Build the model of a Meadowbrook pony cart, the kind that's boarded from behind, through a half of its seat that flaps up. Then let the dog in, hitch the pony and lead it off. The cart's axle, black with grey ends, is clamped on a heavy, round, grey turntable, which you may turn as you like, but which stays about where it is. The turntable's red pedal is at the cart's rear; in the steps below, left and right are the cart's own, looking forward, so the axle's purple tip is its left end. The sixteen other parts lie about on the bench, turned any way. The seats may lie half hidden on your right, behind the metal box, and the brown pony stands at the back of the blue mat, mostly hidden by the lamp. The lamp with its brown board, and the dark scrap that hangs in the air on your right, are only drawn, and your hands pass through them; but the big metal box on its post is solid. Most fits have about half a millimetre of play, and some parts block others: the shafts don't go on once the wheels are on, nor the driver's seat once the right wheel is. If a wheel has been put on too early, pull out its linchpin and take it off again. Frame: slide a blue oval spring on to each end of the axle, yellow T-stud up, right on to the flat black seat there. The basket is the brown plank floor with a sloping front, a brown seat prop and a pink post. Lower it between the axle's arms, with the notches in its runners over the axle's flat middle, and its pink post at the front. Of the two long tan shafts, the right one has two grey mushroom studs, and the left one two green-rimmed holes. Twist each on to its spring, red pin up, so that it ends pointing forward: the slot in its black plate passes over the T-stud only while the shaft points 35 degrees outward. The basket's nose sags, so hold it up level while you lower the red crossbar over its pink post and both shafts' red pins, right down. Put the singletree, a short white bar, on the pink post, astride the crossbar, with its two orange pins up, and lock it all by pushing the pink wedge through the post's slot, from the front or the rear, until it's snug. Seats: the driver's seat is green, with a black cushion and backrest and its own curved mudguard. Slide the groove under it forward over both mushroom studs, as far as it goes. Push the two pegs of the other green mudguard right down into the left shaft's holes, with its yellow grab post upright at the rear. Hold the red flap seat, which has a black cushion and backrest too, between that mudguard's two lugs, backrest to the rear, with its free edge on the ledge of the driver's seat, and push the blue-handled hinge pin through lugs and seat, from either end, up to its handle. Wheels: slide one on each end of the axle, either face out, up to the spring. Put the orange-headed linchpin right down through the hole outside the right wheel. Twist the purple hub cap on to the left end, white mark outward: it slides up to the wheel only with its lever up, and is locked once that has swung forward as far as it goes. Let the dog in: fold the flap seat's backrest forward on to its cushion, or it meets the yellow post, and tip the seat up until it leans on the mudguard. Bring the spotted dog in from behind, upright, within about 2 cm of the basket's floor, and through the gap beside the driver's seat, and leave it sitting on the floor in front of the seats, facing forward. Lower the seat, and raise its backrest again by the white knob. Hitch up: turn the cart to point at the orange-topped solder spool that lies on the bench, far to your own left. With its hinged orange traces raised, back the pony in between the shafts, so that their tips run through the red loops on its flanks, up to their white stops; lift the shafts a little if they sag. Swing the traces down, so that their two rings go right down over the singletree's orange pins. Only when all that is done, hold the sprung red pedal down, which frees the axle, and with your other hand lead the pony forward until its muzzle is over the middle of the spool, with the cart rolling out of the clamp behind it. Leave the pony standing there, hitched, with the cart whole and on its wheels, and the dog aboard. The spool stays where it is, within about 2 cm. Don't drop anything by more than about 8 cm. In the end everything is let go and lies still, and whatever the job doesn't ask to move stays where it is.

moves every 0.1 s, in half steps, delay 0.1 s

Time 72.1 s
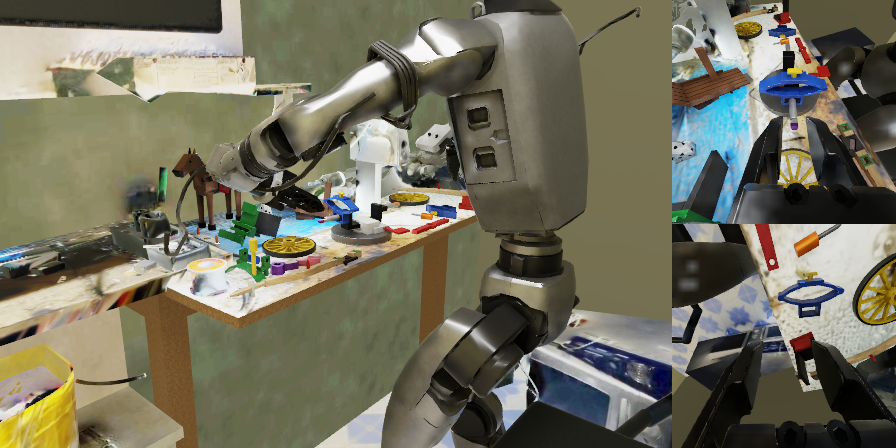C517 R565559511512599508447500585044e590499520 L495559467572549550557501418021e494519416

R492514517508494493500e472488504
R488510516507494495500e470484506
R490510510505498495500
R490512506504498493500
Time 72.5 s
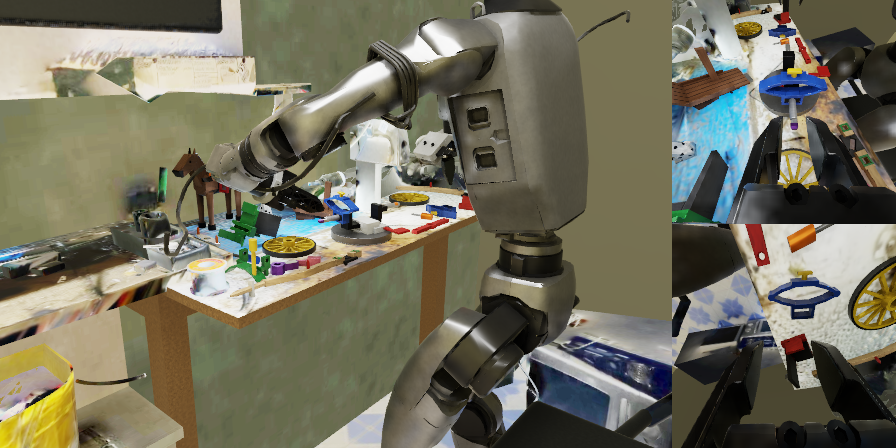C517 R564562513515598512444499583044e585498521 L495559467572549550557501418021e494519416

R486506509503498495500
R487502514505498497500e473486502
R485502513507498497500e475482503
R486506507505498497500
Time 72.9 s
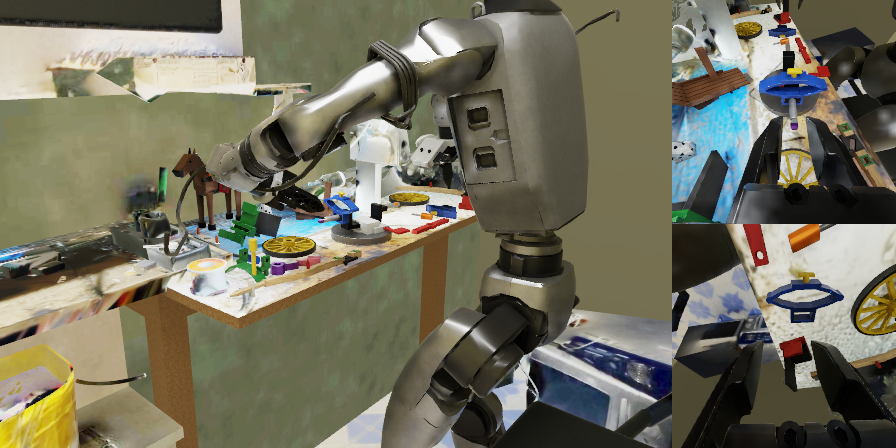C517 R562563514518597513442500582044e582499521 L495559467572549550557501418021e494519416

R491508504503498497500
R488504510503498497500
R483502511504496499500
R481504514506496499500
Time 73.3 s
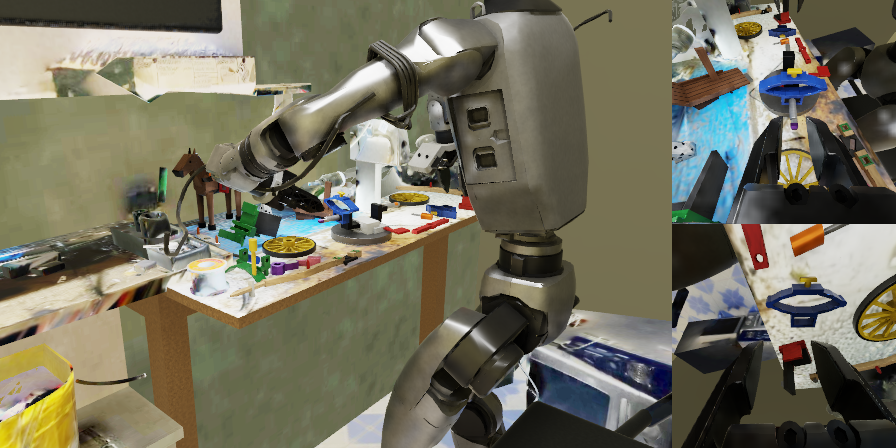C517 R562565514522597514441502581044e578498521 L495559467572549550557501418021e494519416

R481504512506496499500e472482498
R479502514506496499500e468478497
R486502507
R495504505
